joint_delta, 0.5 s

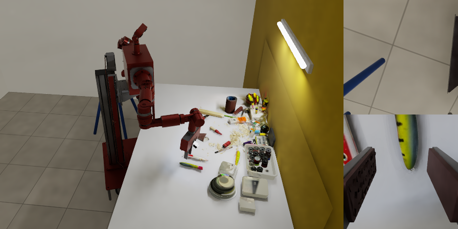R joints 3 -11 -3 -101 93 95 42, 229 -642 86, -8 7 -99, -67 -74 0, 40. L joints -52 -18 166 -121 44 55 -114, 103 479 -217, 18 0 -98, 0 -100 0, 94. Torso joints 550. Base. Head -24 39. Camera -167 -1891 1259, 19 80 -56, 97 -23 0

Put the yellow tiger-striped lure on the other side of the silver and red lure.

R475608532649490485628499 B500500499 E500499
